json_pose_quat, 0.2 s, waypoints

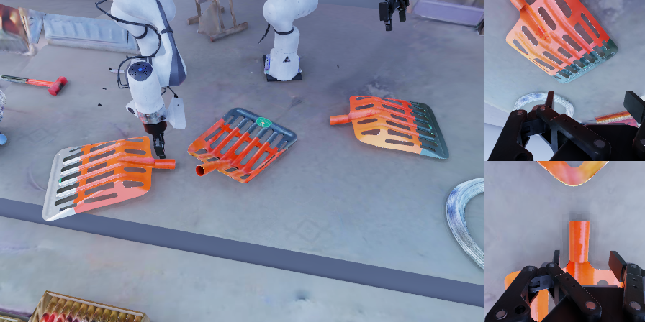R 556 -235 105, 0 0 -100, 99 11 0, 66. L 278 637 391, 35 29 -89, -62 78 1, 88. Camera 1358 -15 1011, -63 5 -78, 8 100 0
{"right": {"position": [0.556, -0.235, 0.105], "rotation": [0.001, -0.667, -0.745, 0.001], "gripper": 0.066}, "left": {"position": [0.278, 0.637, 0.391], "rotation": [0.219, -0.320, 0.918, 0.084], "gripper": 0.088}}

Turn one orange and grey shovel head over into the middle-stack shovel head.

{"right": {"position": [0.561, -0.235, 0.060], "rotation": [0.006, -0.666, -0.746, 0.002]}, "left": {"position": [0.278, 0.636, 0.391], "rotation": [0.220, -0.314, 0.920, 0.082]}}
